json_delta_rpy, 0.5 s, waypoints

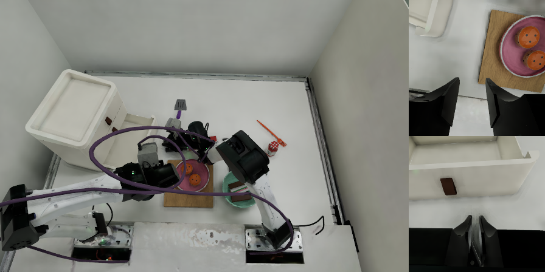R 372 119 30, 25 93 -26, 96 -27 -4, 9. L 162 123 140, 56 9 -82, 19 -98 2, 41. Camera -89 -42 963, 47 0 -88, 3 -100 2

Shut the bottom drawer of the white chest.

{"right": {"position": {"x": 2.4, "y": 72.0, "z": 0.7}, "rotation": {"roll": 2.9, "pitch": -1.1, "yaw": 2.2}, "grip": 0.03}, "left": {"position": {"x": -0.7, "y": 3.0, "z": 0.2}, "rotation": {"roll": 0.7, "pitch": -0.3, "yaw": 0.0}}}
